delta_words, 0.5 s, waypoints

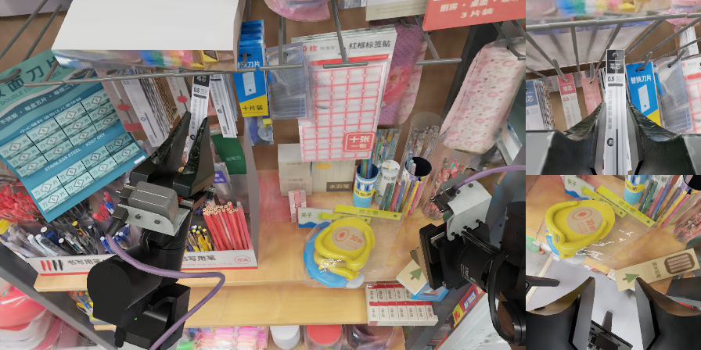R 201 606 307, -37 50 78, 90 0 43, 42. L -125 357 367, 30 -72 63, 95 18 -24, 21. Camera 1065, -8 78 61, 99 10 0

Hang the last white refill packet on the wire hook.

R right 1 away 1 cw 1 L right 4 down 8 away 16 tipaway 0 close 10
